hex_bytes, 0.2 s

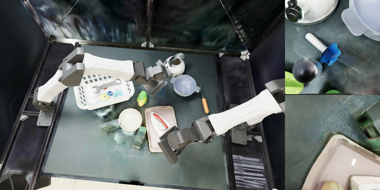R 148 803 137, -45 89 -6, -55 -22 81, 50. L 68 815 400, 41 86 30, 59 0 -81, 51. Camera 832, 2 91 41, 100 -2 0

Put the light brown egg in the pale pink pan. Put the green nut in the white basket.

8078007FC7FA7F480F67580080080080080080060C
